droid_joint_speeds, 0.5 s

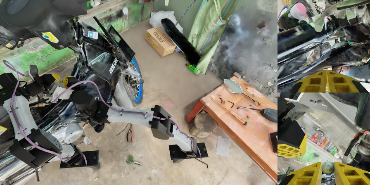R joints 74 129 120 19 39 -47, 275 272 377, 81 57 14, 36 -68 64, 15. L joints 35 79 78 -51 76 -17, 325 343 337, 68 -71 -19, -14 -39 91, 0. Camera -139 -36 908, 52 -2 -85, -7 -100 -2

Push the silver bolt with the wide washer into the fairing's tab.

[-0.18, 0.28, -0.01, 0.41, 0.06, -0.02, 1.00, 0.00, 0.00, 0.00, 0.00, 0.00, 0.00, 1.00]
